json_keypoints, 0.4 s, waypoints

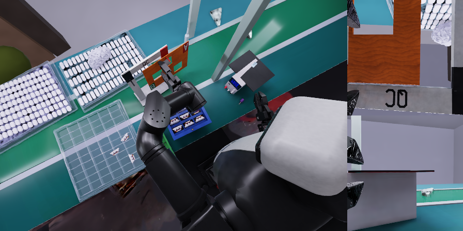R 196 -393 136, 91 -40 -3, -3 0 -100, 28. L 612 43 247, 99 8 -8, 8 1 100, 92. Camera 227 192 927, 16 -10 -98, -53 -85 0
{"right": {"points": [86.7, -344.3, 139.0, 197.1, -392.9, 159.4, 195.7, -392.8, 111.9]}, "left": {"points": [493.1, 32.9, 256.4, 616.7, 43.4, 303.1, 608.0, 42.3, 191.0]}}

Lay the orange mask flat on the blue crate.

{"right": {"points": [87.1, -344.2, 137.8, 197.2, -393.1, 159.4, 196.2, -393.1, 111.5]}, "left": {"points": [507.0, 34.3, 254.3, 629.0, 44.1, 281.2, 623.4, 43.5, 208.7]}}
